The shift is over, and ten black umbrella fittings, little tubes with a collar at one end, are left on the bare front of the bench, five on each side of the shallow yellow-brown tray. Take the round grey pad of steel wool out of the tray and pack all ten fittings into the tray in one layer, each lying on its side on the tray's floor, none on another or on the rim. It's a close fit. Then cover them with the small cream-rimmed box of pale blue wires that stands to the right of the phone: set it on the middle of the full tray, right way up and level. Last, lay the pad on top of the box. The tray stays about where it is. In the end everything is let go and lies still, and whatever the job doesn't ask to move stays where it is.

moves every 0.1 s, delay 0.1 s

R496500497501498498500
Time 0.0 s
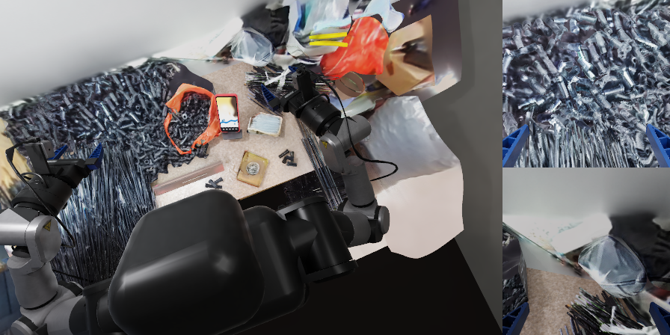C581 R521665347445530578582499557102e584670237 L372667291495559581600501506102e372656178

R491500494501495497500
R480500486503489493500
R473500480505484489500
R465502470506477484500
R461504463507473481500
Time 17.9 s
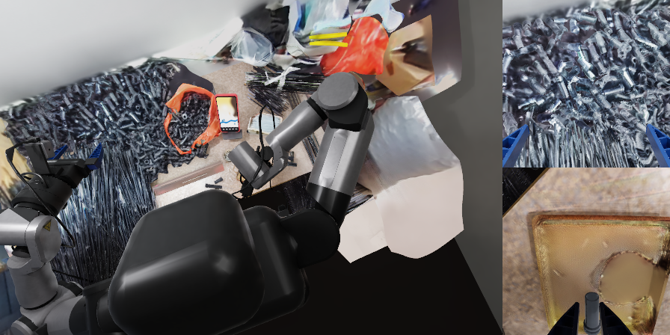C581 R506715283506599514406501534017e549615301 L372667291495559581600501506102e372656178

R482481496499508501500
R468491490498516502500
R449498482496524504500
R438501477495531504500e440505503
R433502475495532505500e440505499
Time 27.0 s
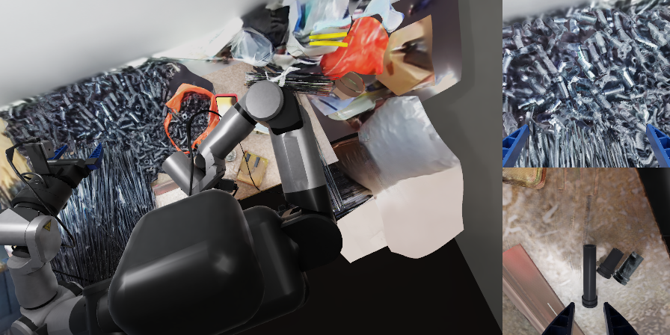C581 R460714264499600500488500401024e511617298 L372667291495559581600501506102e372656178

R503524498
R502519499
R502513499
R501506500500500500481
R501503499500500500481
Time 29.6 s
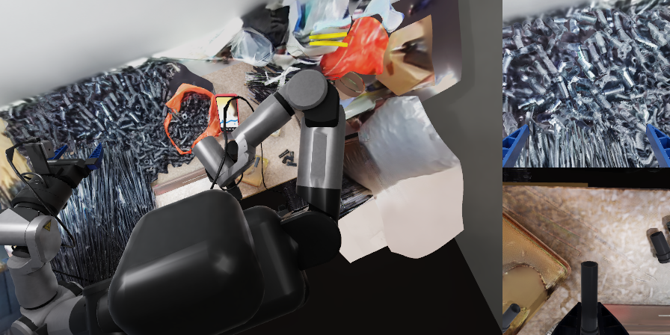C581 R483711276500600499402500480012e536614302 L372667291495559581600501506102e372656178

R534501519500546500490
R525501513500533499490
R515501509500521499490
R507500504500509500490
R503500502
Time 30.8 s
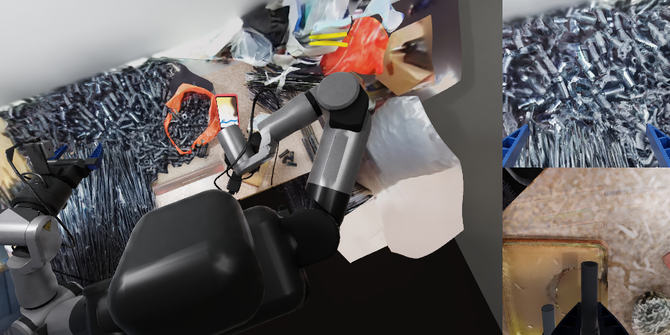C581 R493716282499600500405499532012e549616301 L372667291495559581600501506102e372656178

R501514499
R501508499
R500504500501500500514
R500503500501500500505
hold
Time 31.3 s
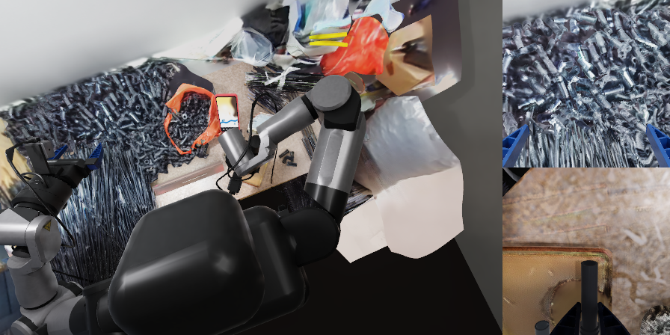C581 R494720282499600500405499532017e548619301 L372667291495559581600501506102e372656178

Re496496501
Re496496501
hold
hold
hold
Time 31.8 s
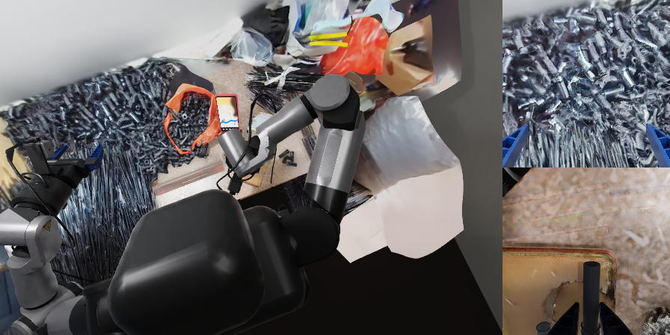C581 R494721282500600501405499532017e547618301 L372667291495559581600501506102e372656178

R500490499
R500481500
R498474502500499500500
R497472501
R485482490501485501500
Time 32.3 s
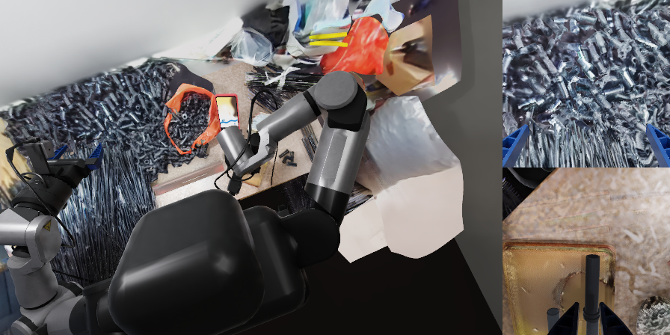C581 R494713281501600499405501532017e546615301 L372667291495559581600501506102e372656178

R476492478501472501500
R464500460500458500500
R456502452500449500500
R453503449500447501500
R455503452501448501500
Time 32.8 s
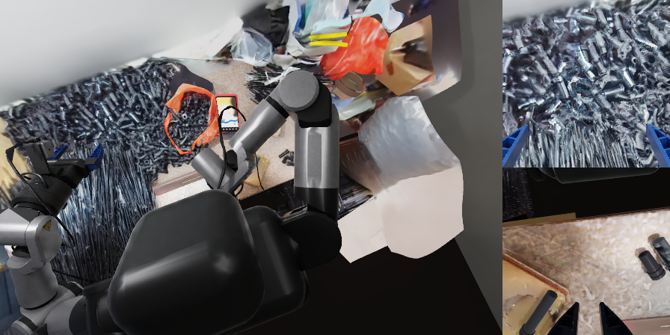C581 R479711264501600499406500467017e526614301 L372667291495559581600501506102e372656178

R467502465500462500500
R478501477498477500500
R489501491498490500500e487494494
R496500497e494493497
R500500503
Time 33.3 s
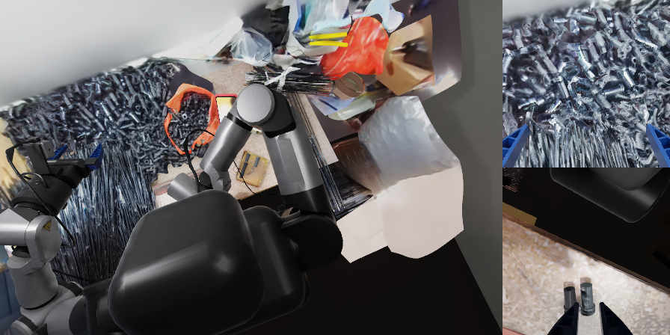C581 R466712251501600497432498426017e507615297 L372667291495559581600501506102e372656178

hold
hold
R499501502501499500500
R497500502
R496508503502498501500
R495516503502497501500
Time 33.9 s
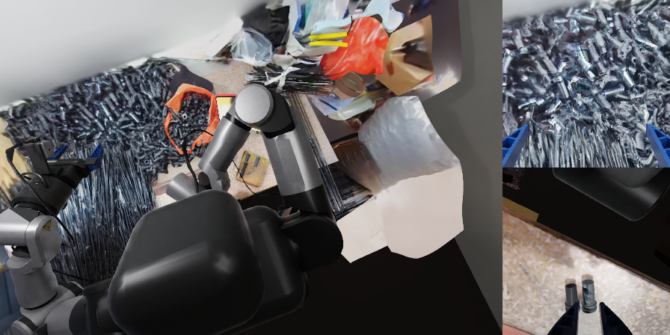C581 R466712252500600499434499425017e506615296 L372667291495559581600501506102e372656178

R499519501
R500518500
R501514500
R501510499
R500507499
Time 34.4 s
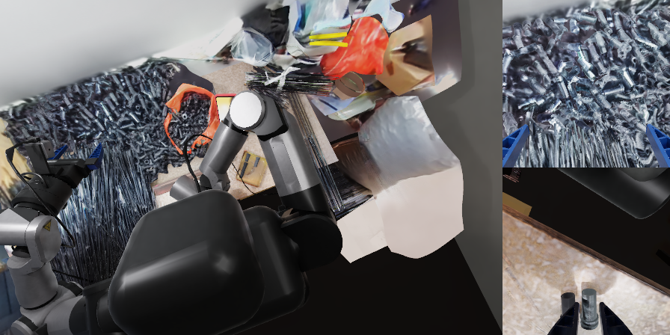C581 R465720252500600500435500424017e504619296 L372667291495559581600501506102e372656178

R500506499
R500505499
R500504499
R500502500500500500489
R500501500500500500489
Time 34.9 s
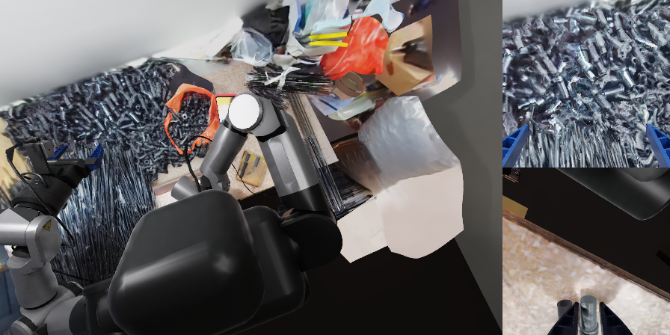C581 R465722252500600500435500424015e504621295 L372667291495559581600501506102e372656178

R500501500500500500494
R500501500500500500495
R500501500500500500495
hold
hold
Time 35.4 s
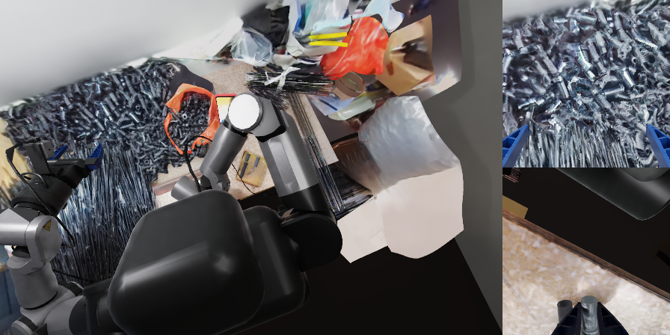C581 R465722252500600500435500424012e504620296 L372667291495559581600501506102e372656178

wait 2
R500491500
R500481500
R499473502500501501490
R500472502500502501490
R512481510501515501490
R524491518501528501490
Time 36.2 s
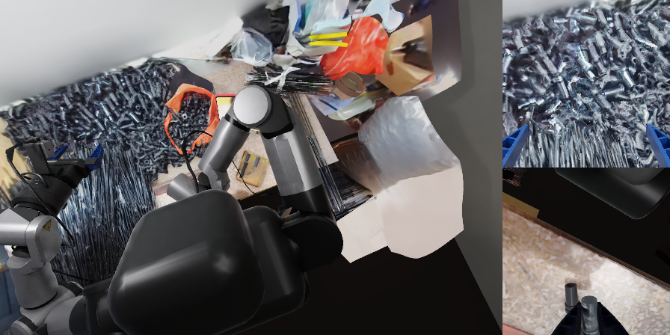C581 R466713253500600500431500428012e508615297 L372667291495559581600501506102e372656178

R540498527500542500490
R550502532500552499490
R554503533500553499490
R552502531500551500490
R539502523499537500490
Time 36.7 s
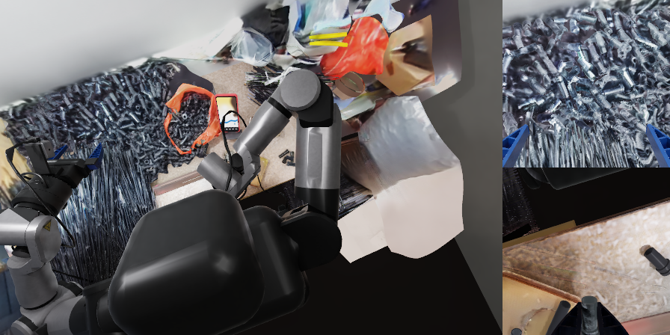C581 R489712269499600501401499512012e533613302 L372667291495559581600501506102e372656178

R526501514499524500490
R512501506500512500490
R504500501500503500490
hold
hold
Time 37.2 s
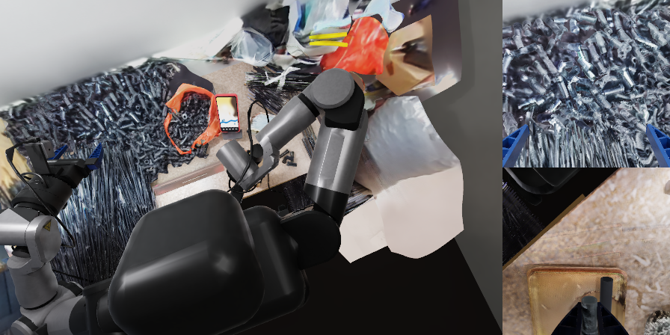C581 R496712272500600500405499532012e545613301 L372667291495559581600501506102e372656178

R501507499
R501514499
R502520497
R501521498
R501515498
R501509499
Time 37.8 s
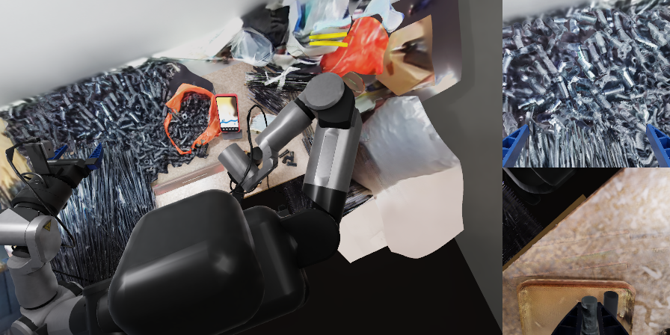C581 R496720272500600501405499532012e544618302 L372667291495559581600501506102e372656178

R500504499500501500514
R500503499500501500505
hold
hold
hold
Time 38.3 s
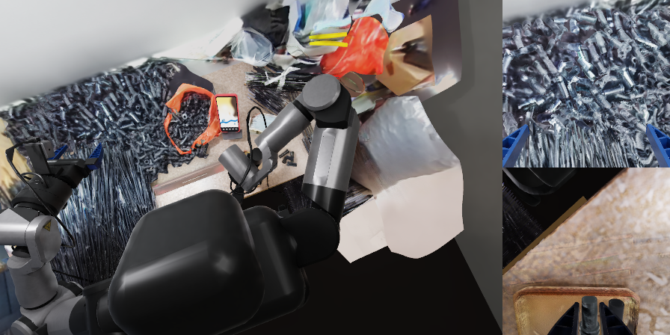C581 R496721272499600500405499532017e544619302 L372667291495559581600501506102e372656178

hold
R500492500
R500484500
R498476502
R498473502
R492479499501491500500
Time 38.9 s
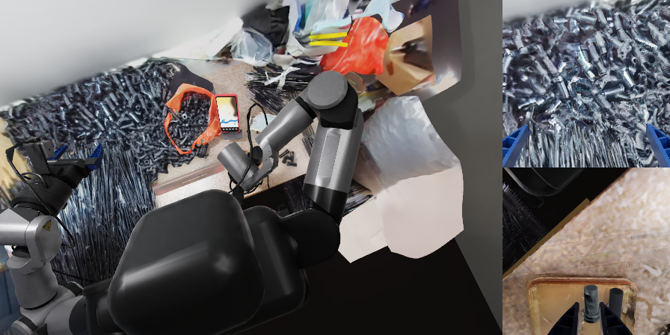C581 R496713271500600500406500533017e542615302 L372667291495559581600501506102e372656178

R485487496501483500500
R474495488500470501508
R465499483500459501508
R460501478500454501505
R458501478500452501500
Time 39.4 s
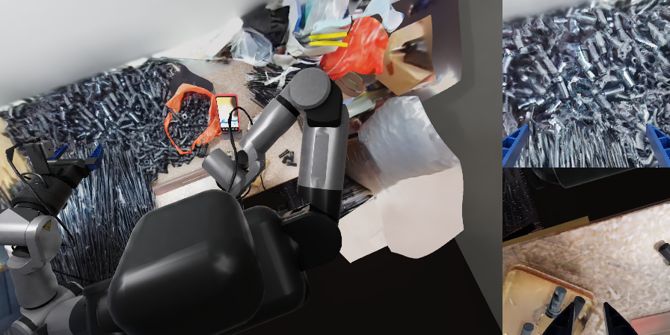C581 R484711265500600500403500475024e530612301 L372667291495559581600501506102e372656178

R460501479500455500500
R462501480500458500500
R472501485500470501500
R482500491500482501500
R491499497500491500500
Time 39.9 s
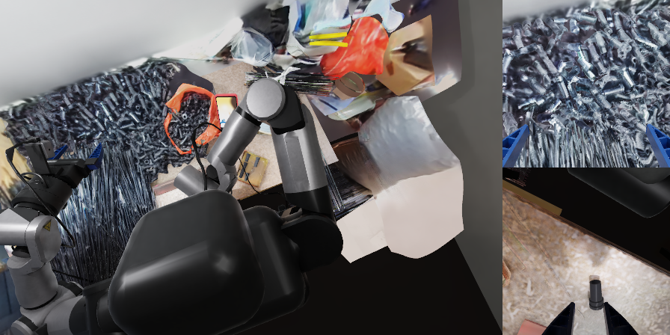C581 R469712256500600500438500422024e512613298 L372667291495559581600501506102e372656178

R496499499
R498499500
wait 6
R500508500500501500500
R501516500500502500500
R503523500
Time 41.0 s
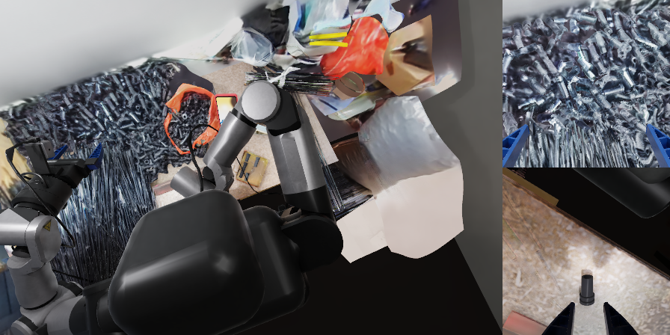C581 R467714256500600500439500421024e510615298 L372667291495559581600501506102e372656178

R503524500
R503519500
R503512499
R502506500500501500482
R502503500500501500482
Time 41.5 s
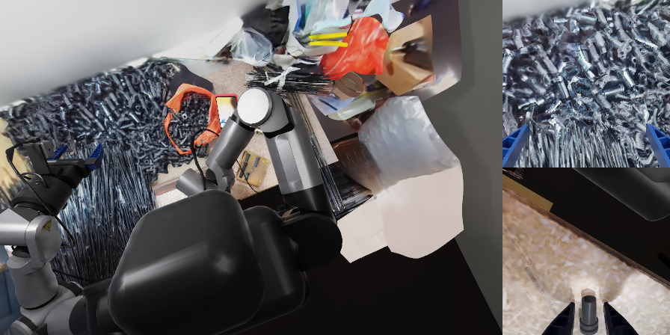C581 R467722256500600500438500421016e509620298 L372667291495559581600501506102e372656178

R502502500500501500491
R502501499500501500495
R502501499500500500495
R502501500500500499495
R502501500
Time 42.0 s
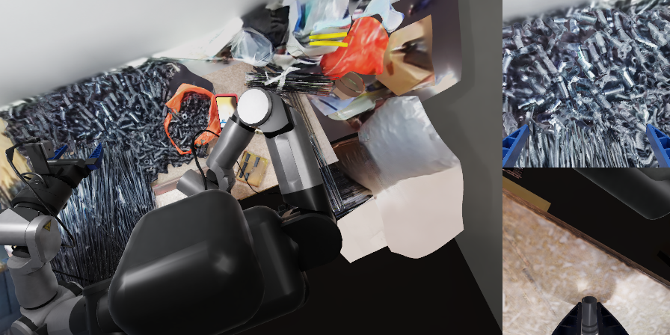C581 R467722256499600500438500422012e509620298 L372667291495559581600501506102e372656178

R502501500
R502501500
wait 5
R502493500
R502485500
R498475502
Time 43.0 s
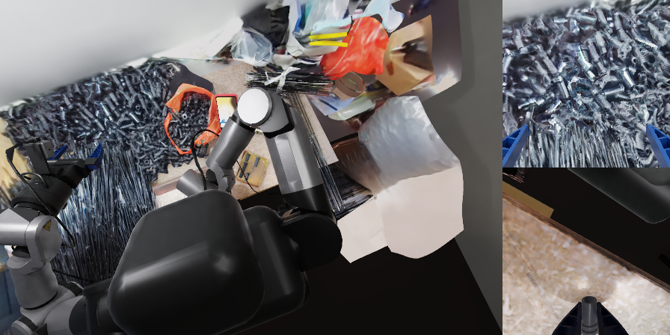C581 R469720256501600500437500422012e510618298 L372667291495559581600501506102e372656178

R497471502
R504479510501508502490
R513487518501517502490
R528495531500530500490
R539499540500540500490
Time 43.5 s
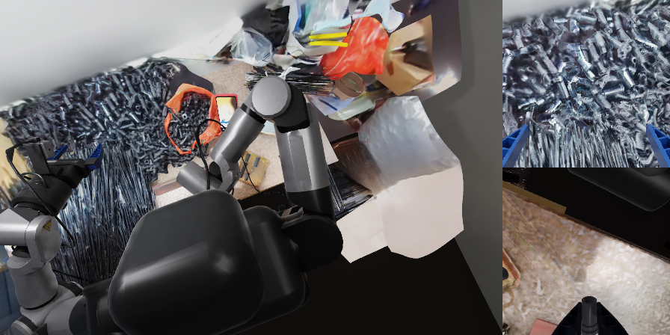C581 R474711263500600500420500440012e521612299 L372667291495559581600501506102e372656178

R546501545500546500490
R547501545500547500490
R545501544500545500490
R542501542500543500490
R530501531500531500490
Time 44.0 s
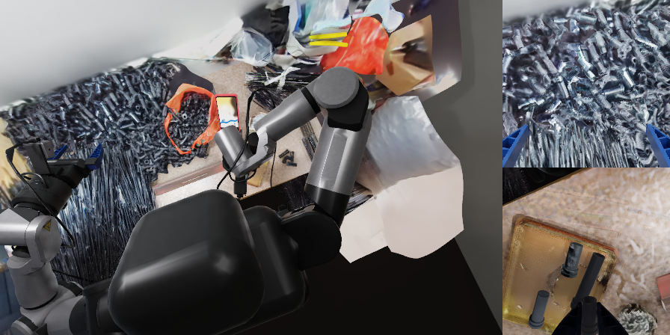C581 R496711285500600500401500516011e548610300 L372667291495559581600501506102e372656178

R520501521500519501490e527503492
R508500509500509501490e514504496
R502500504501504500490
R499499501
hold
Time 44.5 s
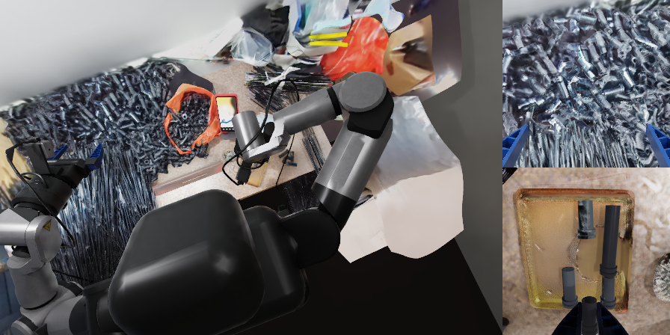C581 R502712290500600500406500533011e558611298 L372667291495559581600501506102e372656178

hold
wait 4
R500507501
R500514501
R501520499
R501521498
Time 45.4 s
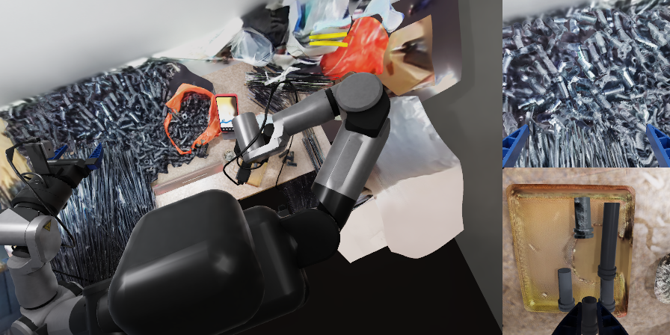C581 R501715291500600501406499533011e558612298 L372667291495559581600501506102e372656178

R502516498
R501510498
R500505499499499500514
R500503499499499500506
R501502499
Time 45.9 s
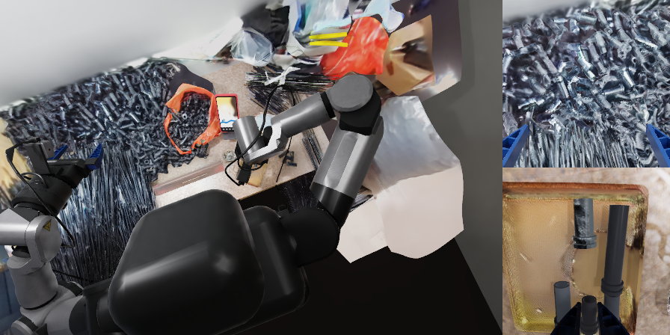C581 R501720291500600501405499533017e556615299 L372667291495559581600501506102e372656178

R501502499
hold
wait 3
R500491499
R500483499
R499474503
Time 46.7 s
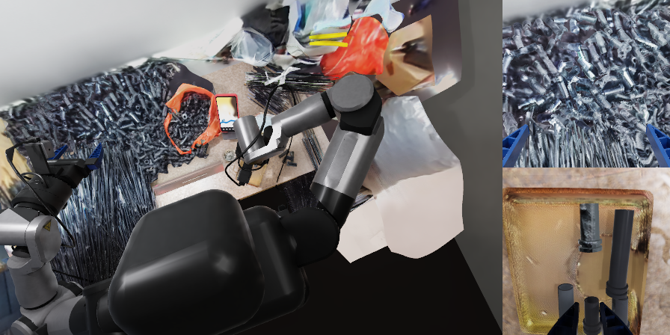C581 R502718289500600499406501533017e558614298 L372667291495559581600501506102e372656178

R499471503
R511477505501495501500
R523485506501490501500
R544491507501485500507
R559492507501479500507
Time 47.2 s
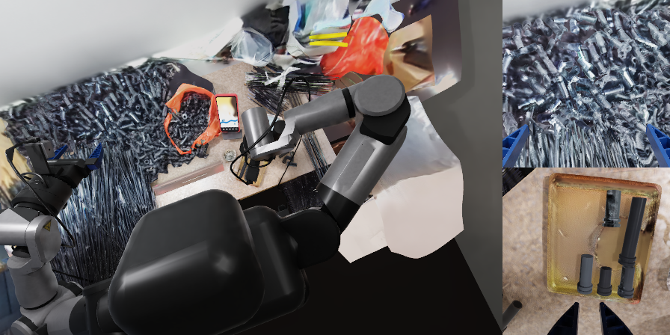C581 R511709292500600500401500517020e569607290 L372667291495559581600501506102e372656178

R565494507500479500505
R562494507500481500500
R546496505500488500500
R530497503500493500500
R513498501500497500500
